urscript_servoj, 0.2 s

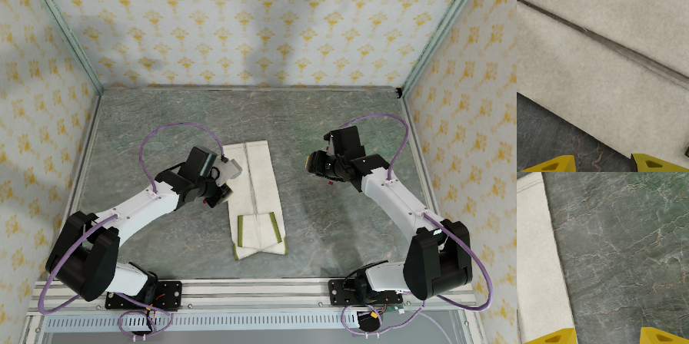R joints 16 80 56 -32 -7 30, 333 -180 145, 49 29 -82, -8 -92 -37, 30. L joints -29 83 49 -22 11 17, 284 88 105, 36 -45 -81, -79 -61 -1, 25. Camera -135 22 987, 47 -3 -88, -2 -100 3
servoj([0.2814, 1.3918, 0.9745, -0.5560, -0.1280, 0.5190]) # right
rq_move(173) # right
servoj([-0.5012, 1.4494, 0.8470, -0.3767, 0.1956, 0.2981]) # left
rq_move(187) # left

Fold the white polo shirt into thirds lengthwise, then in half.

servoj([0.2800, 1.3932, 0.9739, -0.5612, -0.1292, 0.5196]) # right
servoj([-0.5935, 1.4547, 0.8009, -0.3365, 0.2548, 0.3575]) # left
rq_move(189) # left
